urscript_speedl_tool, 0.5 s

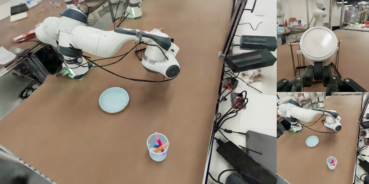R 63 559 879, -12 23 97, 99 -3 13, 17. Camera 738, -8 75 66, 99 11 0

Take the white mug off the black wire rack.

speedl(in_tool([-0.002, -0.031, -0.042, -0.06, -0.02, 1.34]), a=5)
rq_move(255)
